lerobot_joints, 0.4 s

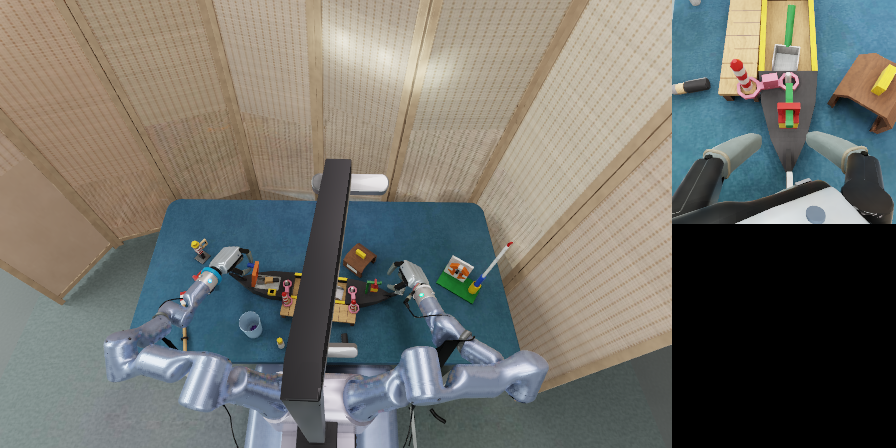R joints 4 -73 54 -125 -14 37 -57, 378 -223 178, 4 66 -75, 100 -8 -3, 35, tips 3 70 132, 5 128 139, -7 87 84, -25 86 81, -44 91 80. L joints -15 -74 -40 -83 106 29 -32, 436 262 141, 5 -68 -73, 98 -9 15, 15, tips -1 74 134, 1 114 141, 11 83 87, 29 83 82, 48 89 80. Camera -164 -31 1333, 55 0 -83, 2 -100 2
{"right_j1.pos": 4.1, "right_j2.pos": -72.9, "right_j3.pos": 53.8, "right_j4.pos": -125.5, "right_j5.pos": -13.8, "right_j6.pos": 36.8, "right_j7.pos": -56.5, "right_grip.pos": 35, "right_thumb_x.pos": 3.0, "right_thumb_y.pos": 70.4, "right_thumb_z.pos": 131.9, "right_index_x.pos": 5.1, "right_index_y.pos": 128.2, "right_index_z.pos": 139.1, "right_middle_x.pos": -6.9, "right_middle_y.pos": 86.8, "right_middle_z.pos": 83.7, "right_ring_x.pos": -25.1, "right_ring_y.pos": 86.3, "right_ring_z.pos": 80.8, "right_little_x.pos": -44.3, "right_little_y.pos": 90.8, "right_little_z.pos": 80.2, "left_j1.pos": -14.9, "left_j2.pos": -74.1, "left_j3.pos": -39.9, "left_j4.pos": -83.4, "left_j5.pos": 106.4, "left_j6.pos": 29.1, "left_j7.pos": -32.0, "left_grip.pos": 15, "left_thumb_x.pos": -0.6, "left_thumb_y.pos": 73.8, "left_thumb_z.pos": 134.1, "left_index_x.pos": 1.1, "left_index_y.pos": 113.8, "left_index_z.pos": 141.1, "left_middle_x.pos": 11.1, "left_middle_y.pos": 82.8, "left_middle_z.pos": 86.9, "left_ring_x.pos": 29.0, "left_ring_y.pos": 83.5, "left_ring_z.pos": 82.3, "left_little_x.pos": 47.8, "left_little_y.pos": 89.5, "left_little_z.pos": 80.0}

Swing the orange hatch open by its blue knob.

{"right_j1.pos": 4.1, "right_j2.pos": -72.9, "right_j3.pos": 53.8, "right_j4.pos": -125.5, "right_j5.pos": -13.8, "right_j6.pos": 36.8, "right_j7.pos": -56.5, "right_grip.pos": 40, "right_thumb_x.pos": 3.0, "right_thumb_y.pos": 71.3, "right_thumb_z.pos": 131.8, "right_index_x.pos": 5.1, "right_index_y.pos": 128.1, "right_index_z.pos": 139.1, "right_middle_x.pos": -6.9, "right_middle_y.pos": 86.8, "right_middle_z.pos": 83.7, "right_ring_x.pos": -25.1, "right_ring_y.pos": 86.3, "right_ring_z.pos": 80.8, "right_little_x.pos": -44.3, "right_little_y.pos": 90.8, "right_little_z.pos": 80.1, "left_j1.pos": -20.8, "left_j2.pos": -77.4, "left_j3.pos": -27.6, "left_j4.pos": -61.5, "left_j5.pos": 117.6, "left_j6.pos": 49.3, "left_j7.pos": -62.0, "left_grip.pos": 0, "left_thumb_x.pos": -0.6, "left_thumb_y.pos": 73.8, "left_thumb_z.pos": 134.1, "left_index_x.pos": 1.1, "left_index_y.pos": 113.6, "left_index_z.pos": 141.0, "left_middle_x.pos": 11.1, "left_middle_y.pos": 82.8, "left_middle_z.pos": 86.9, "left_ring_x.pos": 29.0, "left_ring_y.pos": 83.5, "left_ring_z.pos": 82.3, "left_little_x.pos": 47.8, "left_little_y.pos": 89.5, "left_little_z.pos": 80.0}
